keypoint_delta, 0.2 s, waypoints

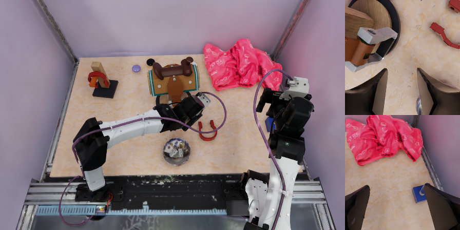R 350 662 428, 21 26 94, 98 0 -21, 89. L 23 819 447, 26 74 62, 68 32 -66, 44. Camera 951, -3 87 49, 100 3 0

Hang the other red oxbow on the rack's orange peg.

R498495499496498501505497499 L517505498467532459512512490
